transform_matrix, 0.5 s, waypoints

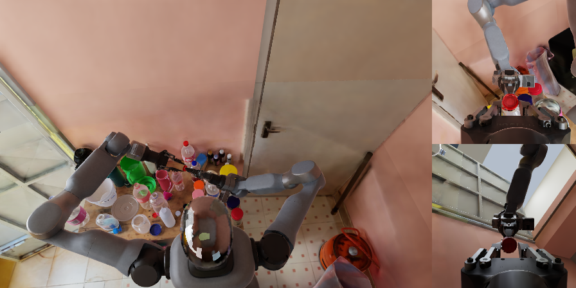R 394 86 410, 17 82 54, -51 -40 76, 28. L 397 100 419, -14 -82 -56, -85 39 -36, 28. Camera -157 -23 1407, 56 -3 -83, -9 -100 -2
right matrix: -0.845 -0.508 0.169 0.394 0.403 -0.397 0.824 0.086 -0.352 0.764 0.540 0.410; gripper: 0.028
left matrix: -0.515 -0.845 -0.143 0.397 -0.421 0.394 -0.817 0.100 0.747 -0.361 -0.559 0.419; gripper: 0.028

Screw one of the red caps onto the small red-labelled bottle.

right matrix: -0.845 -0.508 0.169 0.393 0.403 -0.397 0.825 0.085 -0.352 0.765 0.540 0.409; gripper: 0.012
left matrix: -0.515 -0.846 -0.141 0.398 -0.421 0.393 -0.817 0.112 0.747 -0.361 -0.559 0.425; gripper: 0.076
